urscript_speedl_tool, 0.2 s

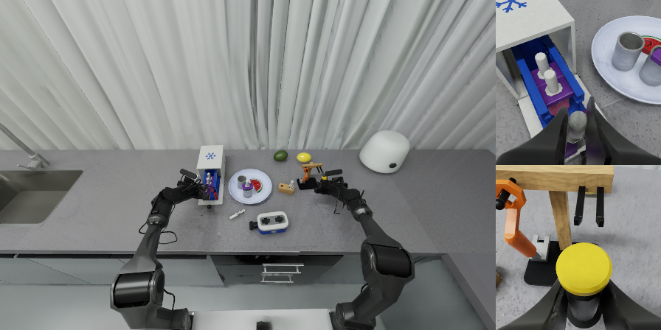R 333 729 558, -15 59 80, 98 0 19, 22. L -207 669 501, 33 63 70, 88 7 -47, 13. Camera 822, -2 73 68, 100 2 0

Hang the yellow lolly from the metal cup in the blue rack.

speedl(in_tool([0.000, 0.000, 0.000, 0.00, 0.00, 0.00]), a=5) # right
rq_move(255) # right
speedl(in_tool([-0.001, 0.000, 0.003, 0.01, 0.00, 0.01]), a=5) # left
rq_move(255) # left
